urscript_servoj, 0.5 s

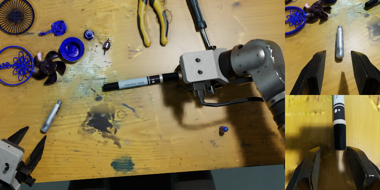R joints -34 -43 35 20 8 -5 69, 234 -101 14, -9 68 -73, 99 11 -2, 34. L joints 31 90 -40 -23 -42 -34 20, 142 183 44, 70 -42 -57, -52 -86 -1, 33. Camera 155 -5 721, 7 -2 -100, -7 -100 2
servoj([-0.5923, -0.7500, 0.6053, 0.3506, 0.1414, -0.0915, 1.2022]) # right
rq_move(150) # right
servoj([0.5440, 1.5700, -0.6901, -0.4022, -0.7318, -0.6016, 0.3450]) # left
rq_move(153) # left

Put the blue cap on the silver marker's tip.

servoj([-0.5273, -1.0329, 0.6408, -0.3517, 0.0303, 0.4570, 1.1669]) # right
rq_move(148) # right
rq_move(148) # left
